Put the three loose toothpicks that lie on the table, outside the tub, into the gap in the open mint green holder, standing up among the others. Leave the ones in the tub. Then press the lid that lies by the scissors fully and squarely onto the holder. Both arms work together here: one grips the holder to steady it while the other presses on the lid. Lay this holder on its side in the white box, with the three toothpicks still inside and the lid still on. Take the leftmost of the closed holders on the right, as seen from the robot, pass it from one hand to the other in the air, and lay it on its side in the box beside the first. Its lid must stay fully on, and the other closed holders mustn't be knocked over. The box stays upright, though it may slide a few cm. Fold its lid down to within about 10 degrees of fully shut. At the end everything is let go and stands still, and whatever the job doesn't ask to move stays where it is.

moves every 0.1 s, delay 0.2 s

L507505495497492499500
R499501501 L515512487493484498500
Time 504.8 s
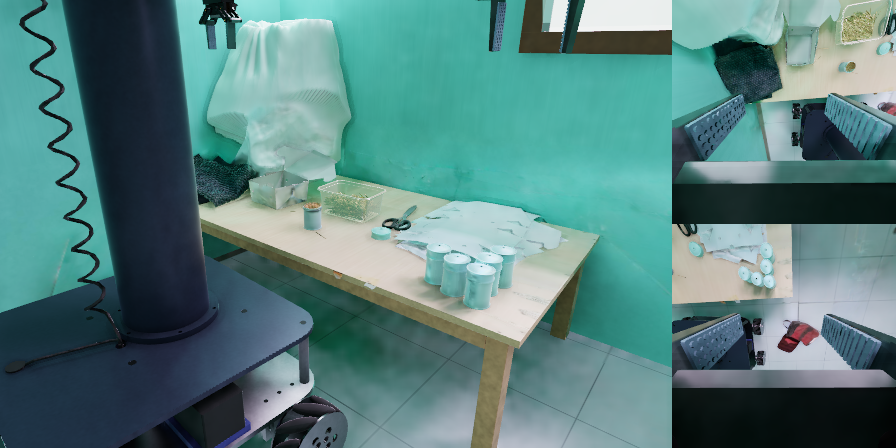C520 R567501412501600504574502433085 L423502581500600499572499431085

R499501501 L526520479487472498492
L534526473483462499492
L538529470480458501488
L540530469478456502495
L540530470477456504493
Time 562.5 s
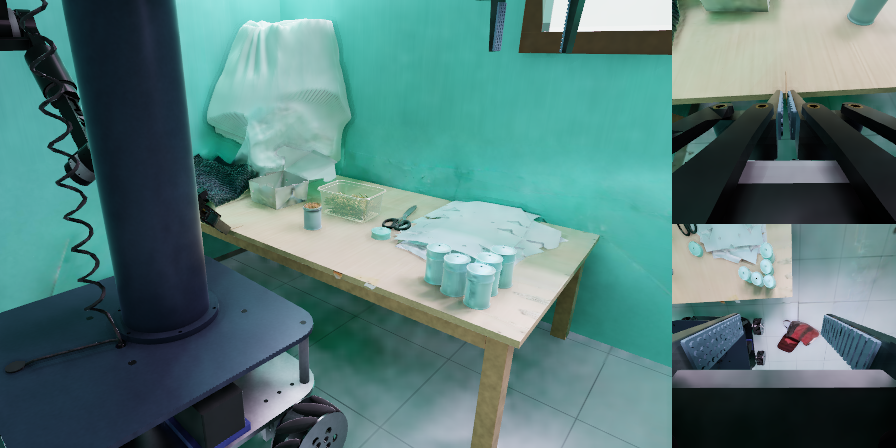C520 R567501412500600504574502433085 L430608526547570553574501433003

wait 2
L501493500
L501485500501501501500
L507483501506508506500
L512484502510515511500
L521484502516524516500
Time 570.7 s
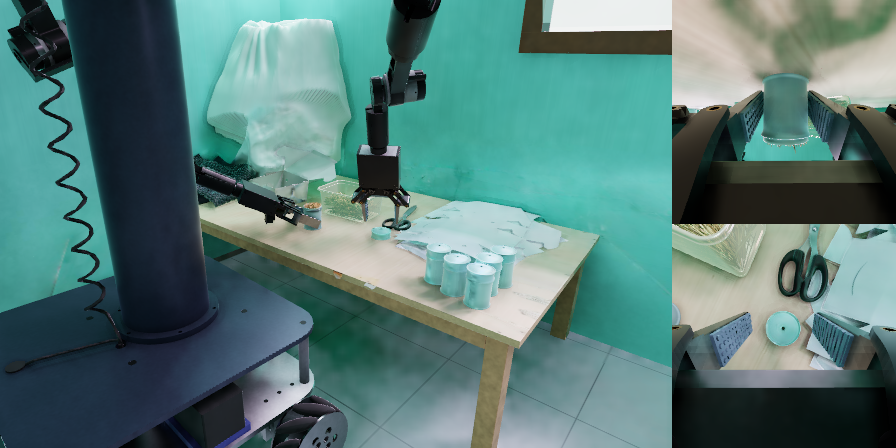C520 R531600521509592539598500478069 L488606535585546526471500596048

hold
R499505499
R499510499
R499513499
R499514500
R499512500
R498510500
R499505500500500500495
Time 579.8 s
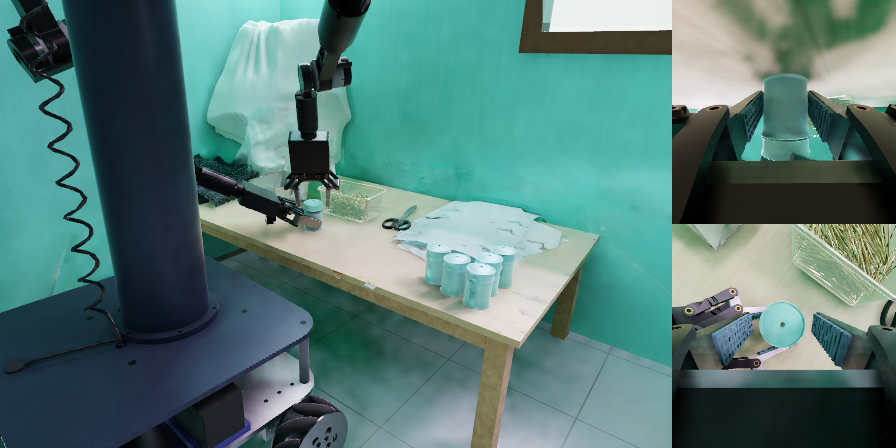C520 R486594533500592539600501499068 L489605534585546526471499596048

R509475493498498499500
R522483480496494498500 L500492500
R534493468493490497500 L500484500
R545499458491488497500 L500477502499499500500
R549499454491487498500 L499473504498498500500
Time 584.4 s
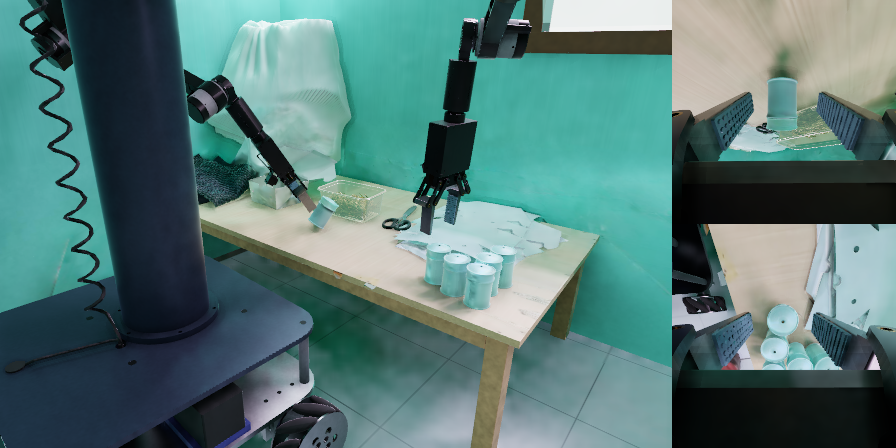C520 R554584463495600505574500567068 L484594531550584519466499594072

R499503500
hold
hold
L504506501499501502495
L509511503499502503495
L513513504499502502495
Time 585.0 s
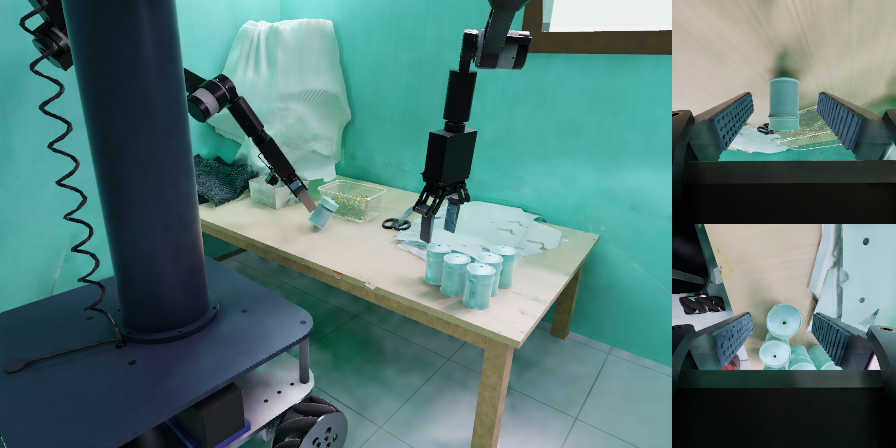C520 R554587463494600505574501567068 L484594531550585519466499594072

L513514504499502502500
L513512503
L513510502
L511509502
L509508502
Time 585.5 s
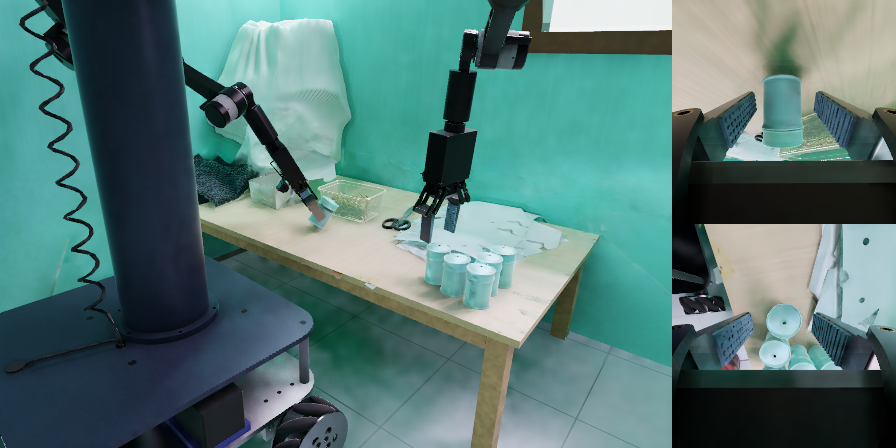C520 R554587463494600505574501567068 L491602534547587516468499595066

L505504501500501500494
L502501500500501500494
L501500500500500500488
L500500500500500500488
L500500500500500500488
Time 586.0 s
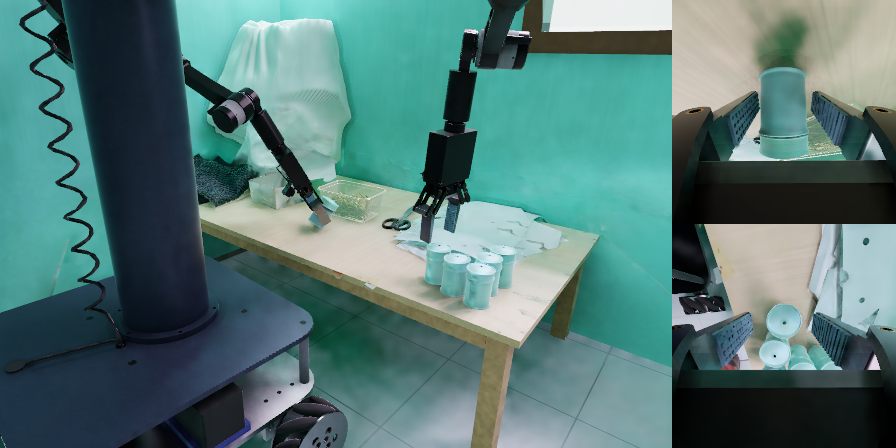C520 R554587463494600505574501567068 L493604534547587516469499595058

L500500500500500500488
L500500500500500500488
L500500500500500500494
L500500500500500500494
L500500500500500500494
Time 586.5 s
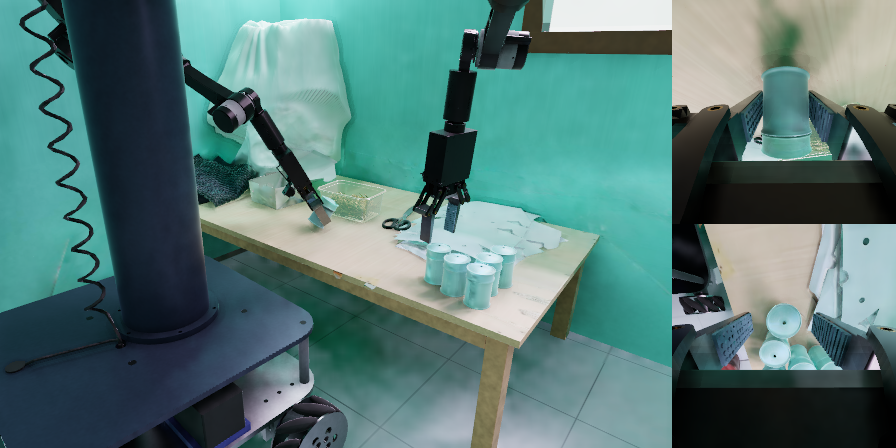C520 R554587463494600505574501567068 L493604534547587516469499595047

L500500500500500500504
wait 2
L500491500
L500482500
L500477502499498500500
L499475504498496500500
L495480510494485498500
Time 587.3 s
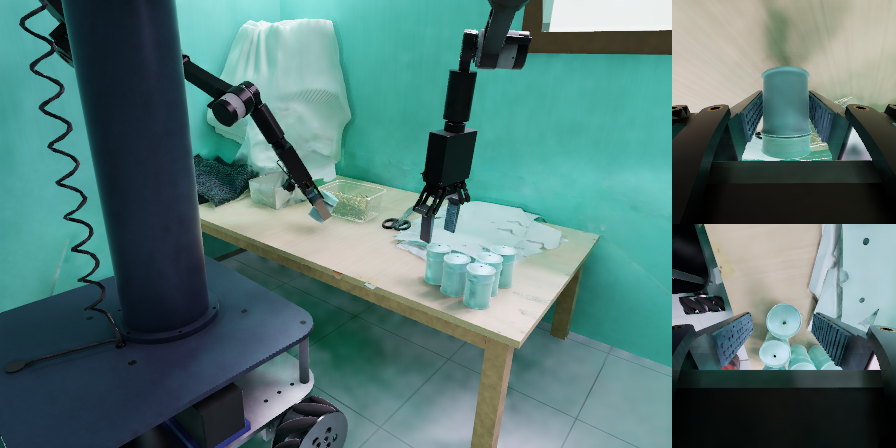C520 R554587463494600505574501567068 L493598534547587516468500595047

L491487516489475496500
L488493521486468495500
L487495523483464495500
L487496524483463494500
L487495525483461494500
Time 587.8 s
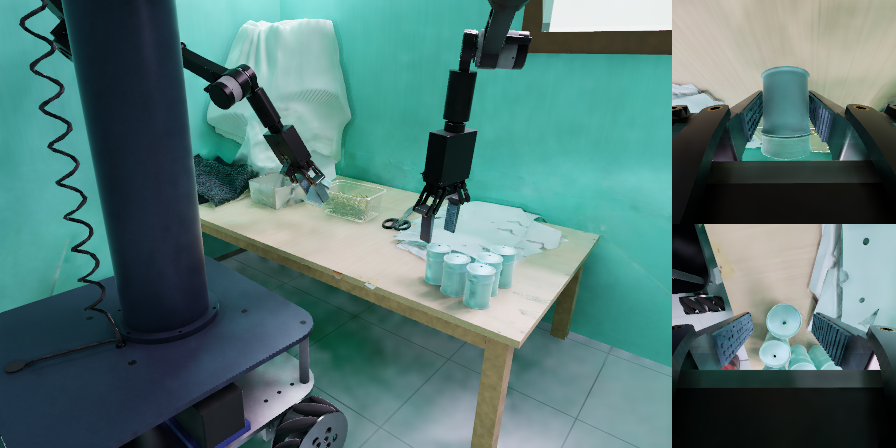C520 R554587463494600505574501567068 L489591542545587519429523566047

L486495524484461493500
L486495524484462493500
L485495525484462493500
L485495525484461492500
L485495524485462492500
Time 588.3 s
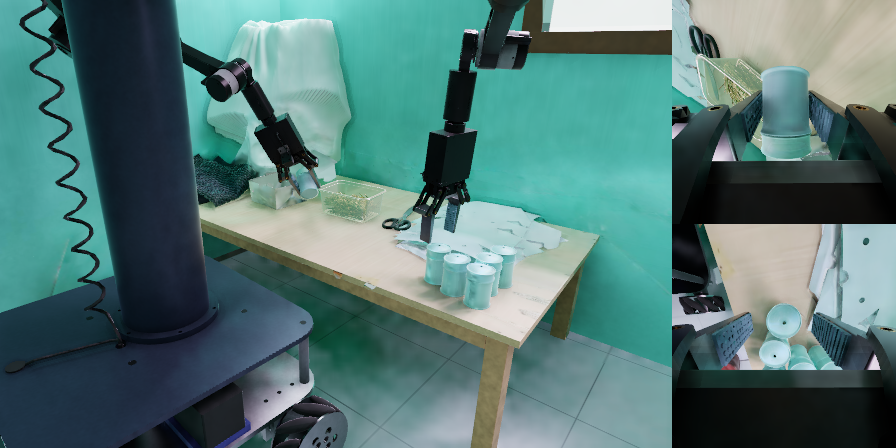C520 R554587463494600505574501567068 L482588554542588523411545491047

L485495523485462492500
L485495523485461491500
L485495524485461491500
L485494524486462491500
L485494523486462491500
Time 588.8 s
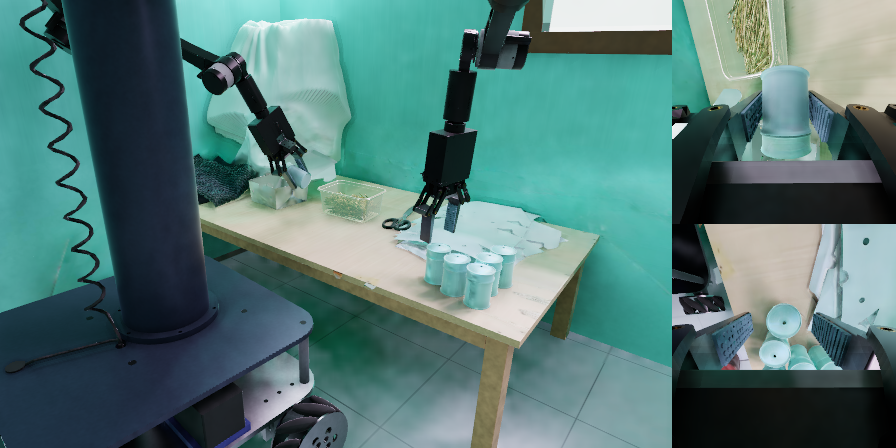C520 R554587463494600505574501567068 L474586566539588527453544423047

L484495523486462490500
L484494523486461490500
L483494523487461490500
L485494522487462489500
L486495520489466490500
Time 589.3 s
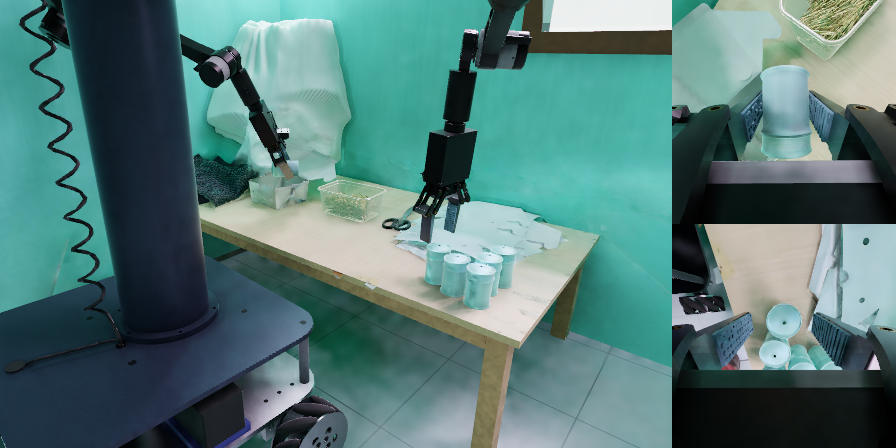C520 R554587463494600505574501567068 L467583576535588531520525405047

L487495518490470492500
L490497512493479494500
L493498509496486496500
L497499504498493498500
hold
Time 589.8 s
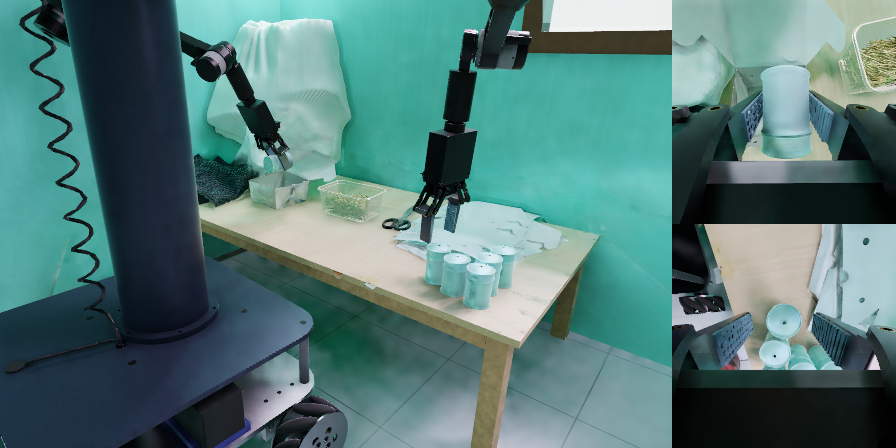C520 R554587463494600505574501567068 L460581585532589533571501429047

hold
hold
R501504499 L502508502
R502507498 L504517504500499500500
R501509498 L505524504
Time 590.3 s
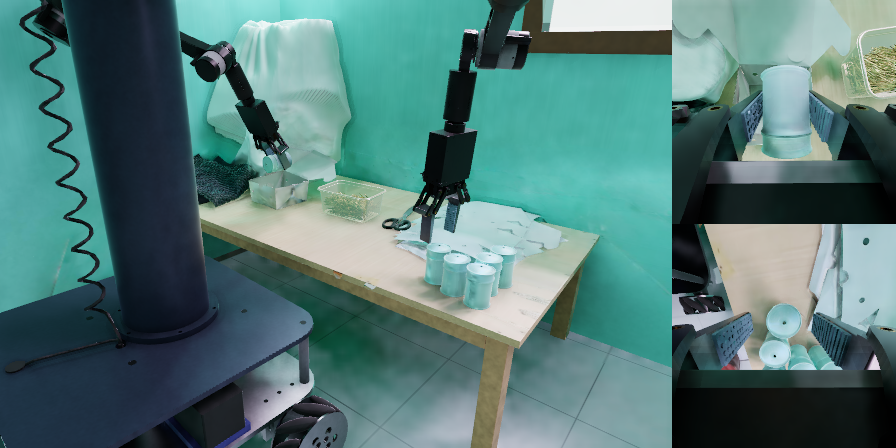C520 R554587463495600505574500567068 L460581586532589533572500430047

R501511499 L506527504500499500500
R500513500 L505527503
R500514500 L504525502
R499516500 L504522502
R499518500 L503521501
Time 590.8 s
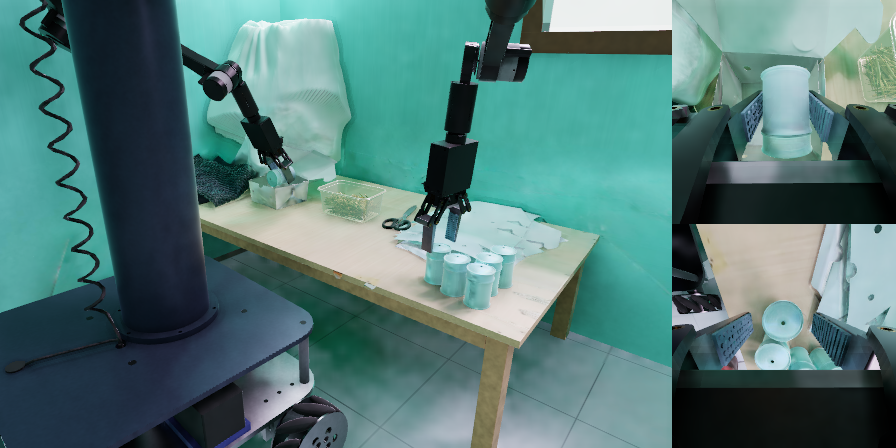C520 R555593463495600505574500567068 L462594588531589534573500432047

R499516500 L502517500
R499513500 L501515499
R499507500 L501513499
R499502500 L500511499
R500500500500500500495 L500506500500500500514
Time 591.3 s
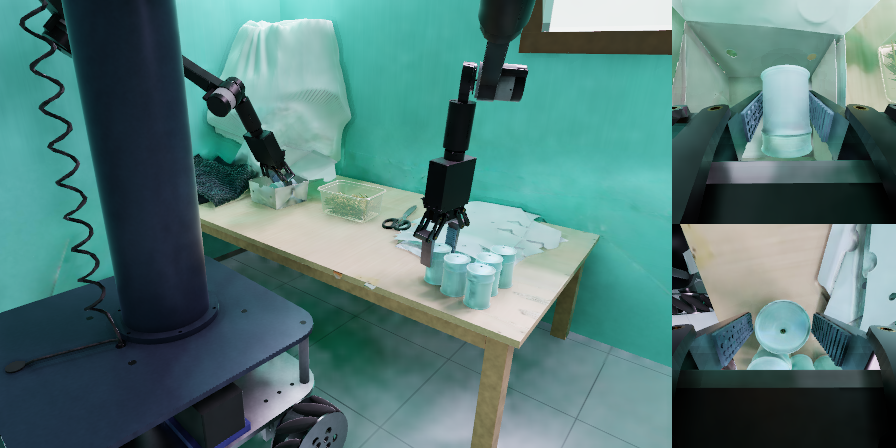C520 R554600463495600505574501567068 L463603589531589534573500432047

R500500500500500500495 L500502500500500500509
R500500500500500500495 L501500500500500500507
R500500500500500500490
R500500500500500500490
R500501500500500500490
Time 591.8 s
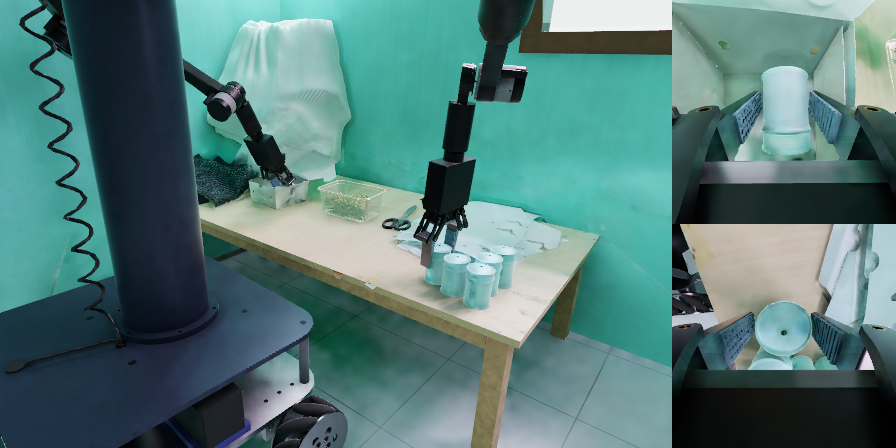C520 R554600463494600505574501567062 L463605589531589534573500432055

R500500500500500500490
R500500500500500500490
R500500500500500500490
R500500500500500500495
R500500500500500500495
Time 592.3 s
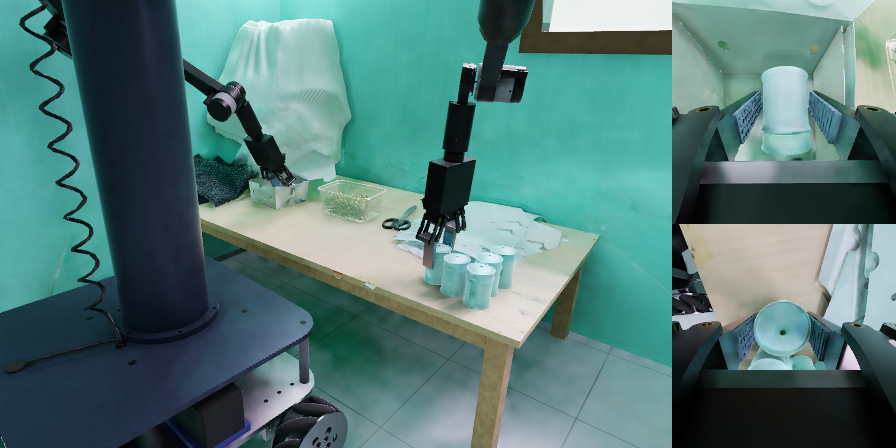C520 R554600463495600505574501567049 L463605589531589534573500432055

R500490500500500500495 L500492500
R500479500500500500505 L500484500
R501468500 L498476499
R502461500 L496471498
R499461503 L494466495
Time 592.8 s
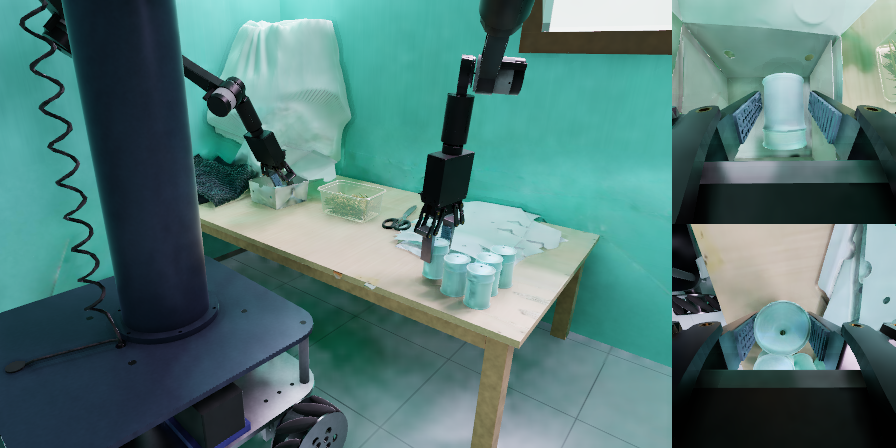C520 R553593463494600505573501568049 L463599588532589534573500431055

R496464506501500501500 L492462492499500500500
R481474520504499505500 L494463485493502501508
R468484532506499508500 L497466479489504502508
R458490541508498509500 L502466470482505501521
R454492546509498510500 L504466462477506500517
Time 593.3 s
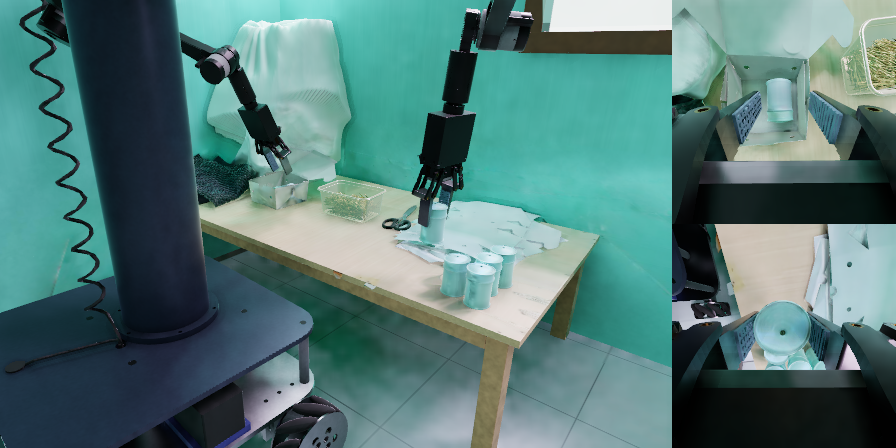C520 R546577470488599509573503568049 L461581581531592525571495429059

R452493547510499511500 L505465462475505497521
R451492546510499511500 L504464462474505495512
R451492545509499510500 L505466462473505493508
R451491546510500510500 L507468459473504492500
R450491546510500510500 L510476461476503492500
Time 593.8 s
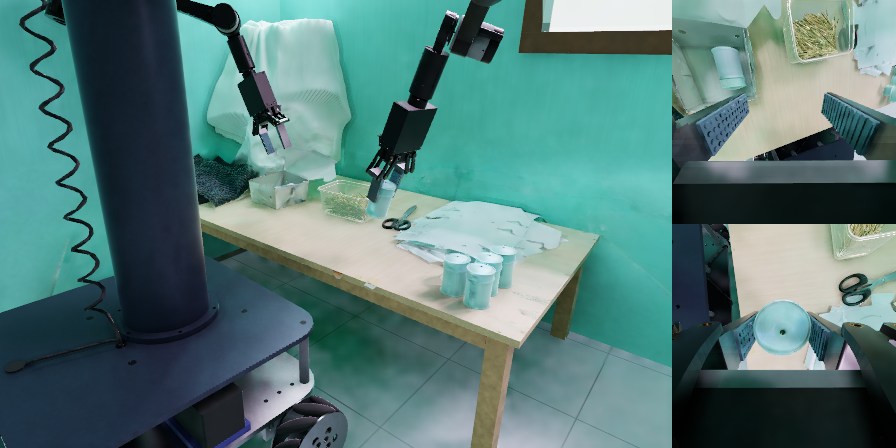C520 R524573492471593524571504571049 L463565562537591483560462429081

R451490544510500510500 L512483463480502492500
R450489544510501509500 L509489472486501493500
R450490544510501509500 L506494481491501495500
R450489544510501508500 L503498491496500498500
R450488543510502508500 L501500497
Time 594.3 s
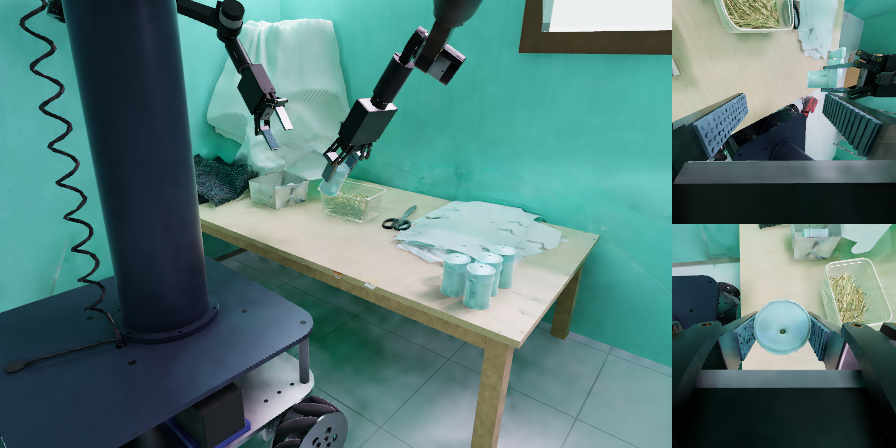C520 R498568515456580540570503571049 L468555545547574451549432445082

R455489538510502507500
R461490533508503506500
R472493523505502504500
R480495516504501503500
R491498508
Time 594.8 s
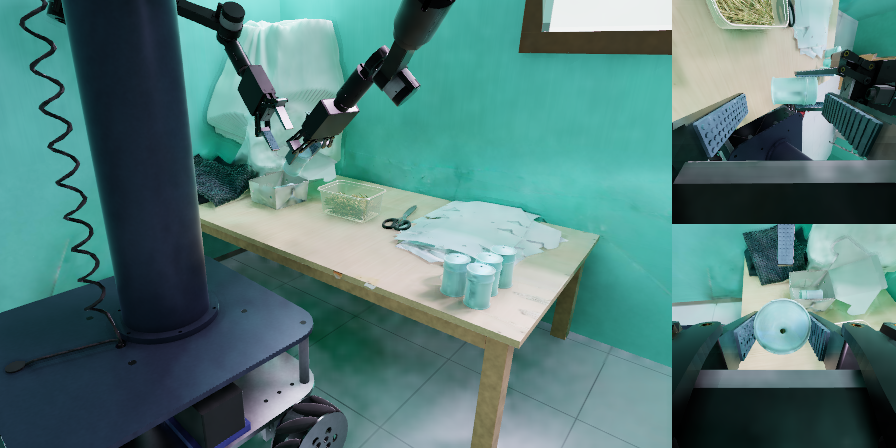C520 R475563534448566554572500569049 L468555544548572450548431446082

R497500502
R500500500
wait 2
L501504495
L503509490
L505512487
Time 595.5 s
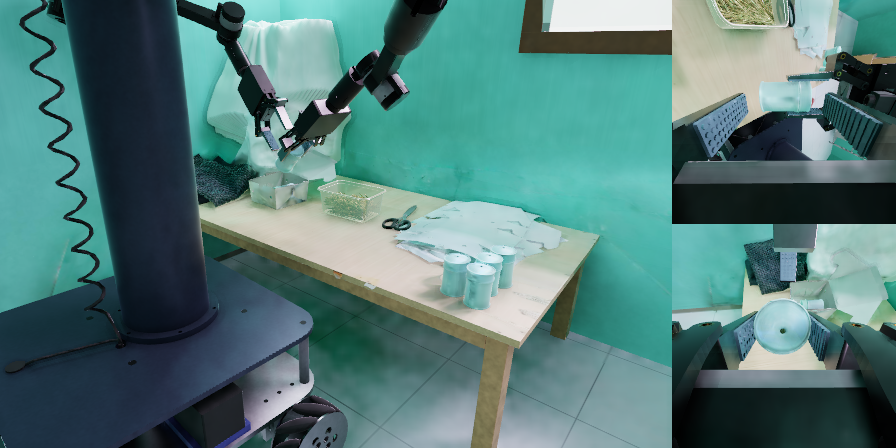C520 R472562537447564556573500568049 L468555543548572450548431446082

L507514486
L508515487
L509515488
L508512490
L507510492
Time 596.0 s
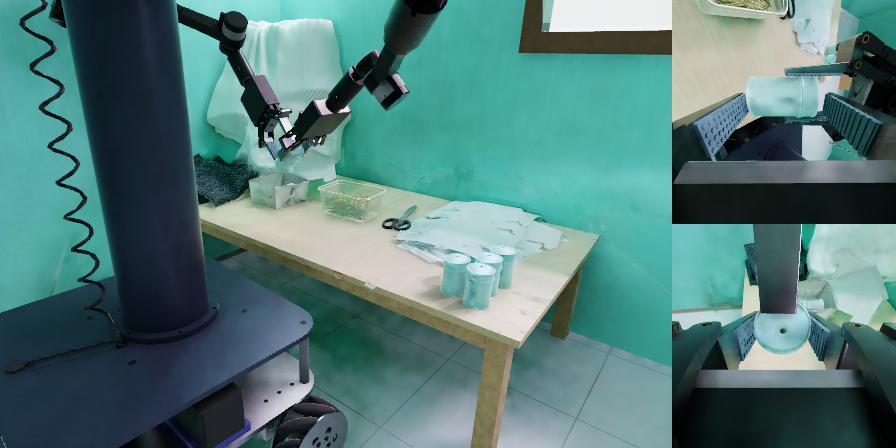C520 R472562537447564556573500568049 L472562537548572449548430446082

L503506496500500501495
L501502498500500501495
L500500500500500500495
L500500500500500500491
L500500500500500500491
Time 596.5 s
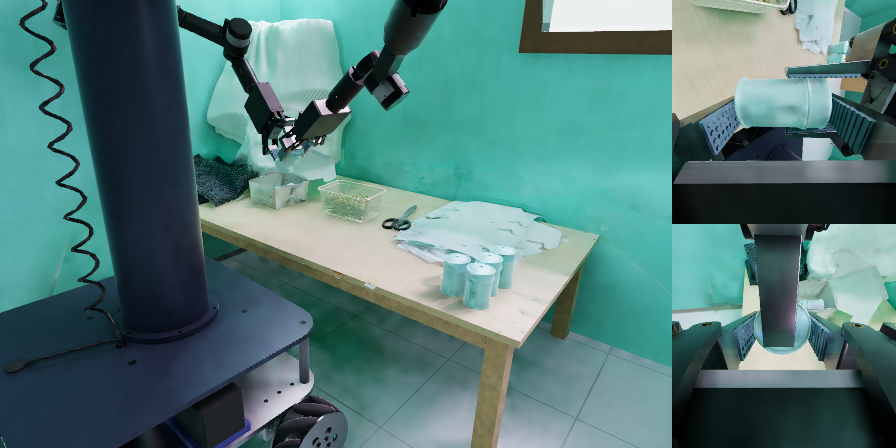C520 R472562537447564556573500568049 L474565534547572450549431446077

L500500499500500500491
L500500500500500500495
L500500500500500500495
L500500500500500500495
L500500500500500500506
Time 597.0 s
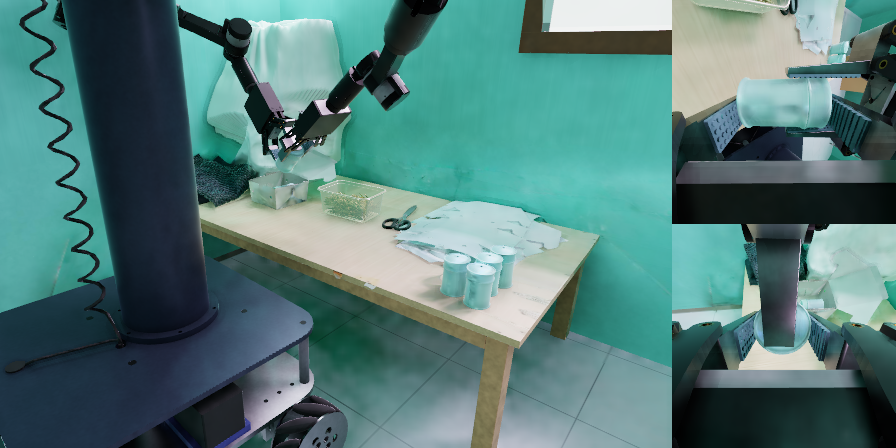C520 R472562537448564556573500568049 L474565534547572450549431447076

hold
hold
R500500500500500500523
R500500500500500500523
R500500500500500500519
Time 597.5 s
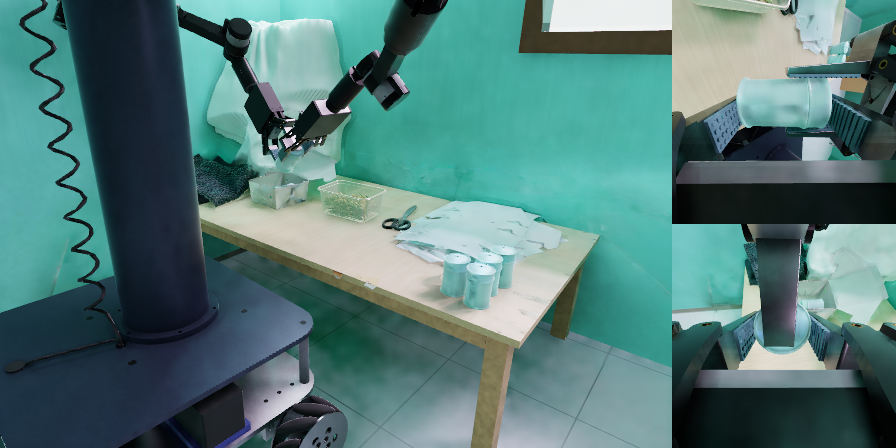C520 R472562537448564556573500568052 L474565534547572450549431447076

R500500500500500500506
hold
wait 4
R505494494
R510488489
R516483483
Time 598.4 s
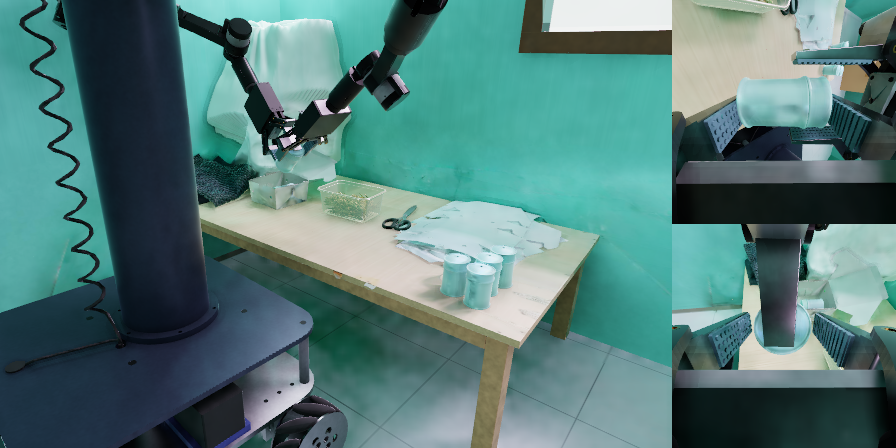C520 R472561537447564556573500568070 L474565534547572450549431447076

R519478480
R525480476498501499500
R527483473496502498500
R532488467494503496500 L496504510506506499500
R537491462492505495500 L492508519511512498500
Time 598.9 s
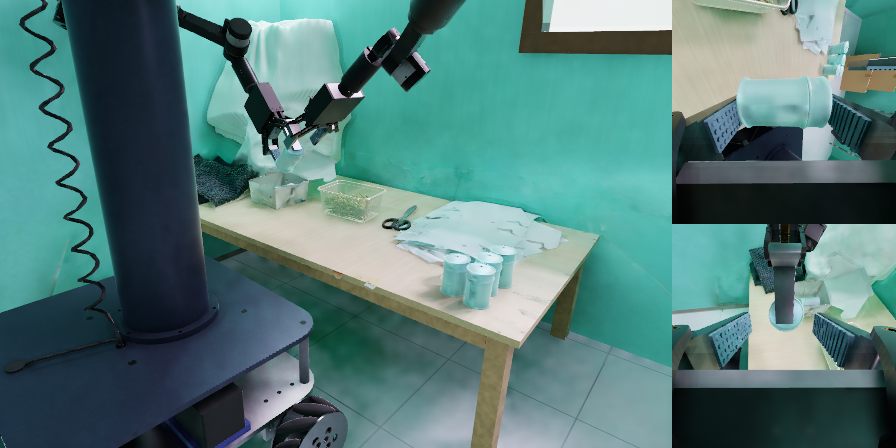C520 R482551525448566555574502567070 L474565534547572450549431447076

R540493460491506494500 L487512533518520497500
R540493460491507493500 L483515542523527497500
R540493460492508493500 L482516548524530498500
R539493460492508493500 L482516550524532499500
R535494464493507493500 L482516551524532501500
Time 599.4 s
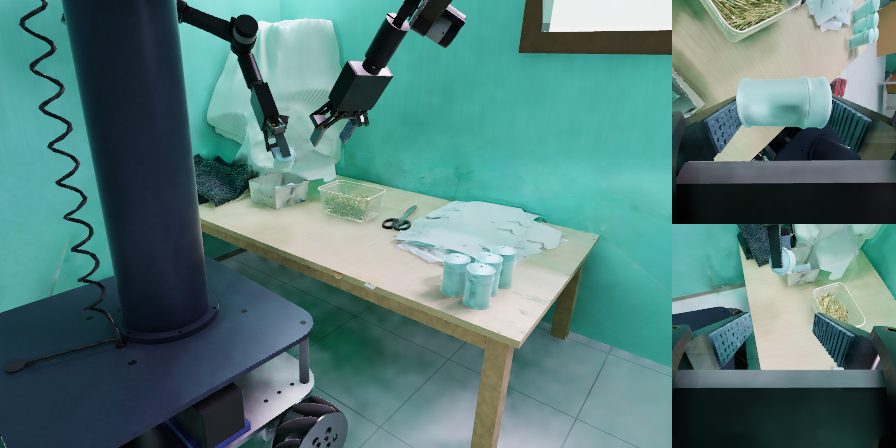C520 R501547505462579549582504557070 L466572551532586461516454413076

R531494468494507493500 L482515551523533502500
R522495477496506495500 L482514551521533503500
R515496485498503496500 L482514551521533504500
R508498493 L485513546518530504500
R503500498 L487511541515526505500
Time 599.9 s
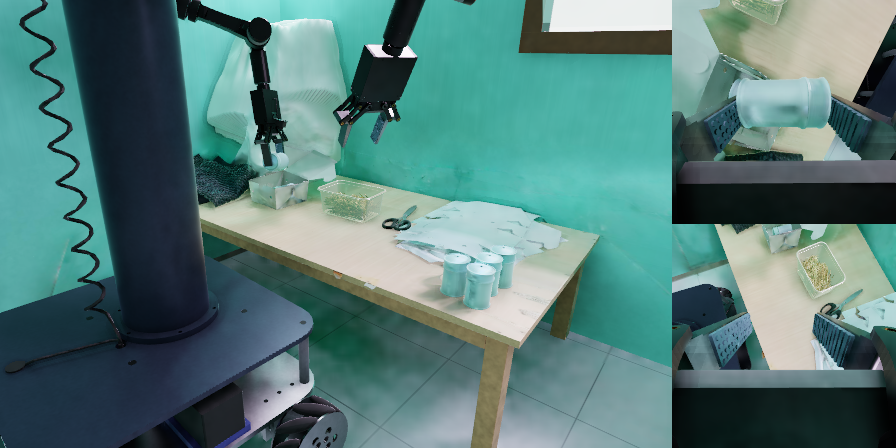C520 R514545491475586545588501548070 L456579576513598484464490407076

L490507529511518504500
L494505518507512503500
L497503509503506502500
L500500502
hold
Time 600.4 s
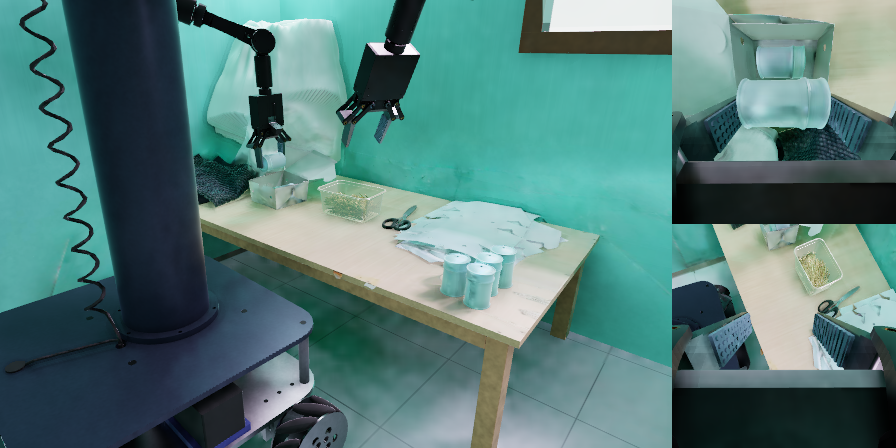C520 R515545490476586544588500547070 L451584592503600503433504426076

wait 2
L499508501500501499500
L499515503501502499500
L499520502501502499500
L500523501
L500524501
